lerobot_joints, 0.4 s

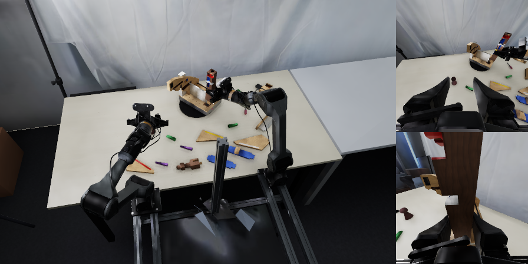R joints 11 116 -59 -43 -45 28, 482 -97 170, 75 62 -23, 64 -76 1, 36. L joints -33 42 -36 33 33 -40, 247 215 281, 86 -19 -47, -22 -97 -1, 48. Camera -560 166 1146, 62 -12 -78, -18 -98 0
{"right_j1.pos": 10.7, "right_j2.pos": 115.8, "right_j3.pos": -58.7, "right_j4.pos": -43.2, "right_j5.pos": -45.0, "right_j6.pos": 28.3, "right_grip.pos": 37, "left_j1.pos": -33.0, "left_j2.pos": 42.4, "left_j3.pos": -35.7, "left_j4.pos": 33.3, "left_j5.pos": 32.7, "left_j6.pos": -39.7, "left_grip.pos": 49}

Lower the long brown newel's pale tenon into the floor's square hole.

{"right_j1.pos": 11.2, "right_j2.pos": 117.5, "right_j3.pos": -60.1, "right_j4.pos": -43.5, "right_j5.pos": -43.9, "right_j6.pos": 28.8, "right_grip.pos": 24, "left_j1.pos": -32.3, "left_j2.pos": 43.0, "left_j3.pos": -34.7, "left_j4.pos": 32.0, "left_j5.pos": 33.9, "left_j6.pos": -37.6, "left_grip.pos": 49}
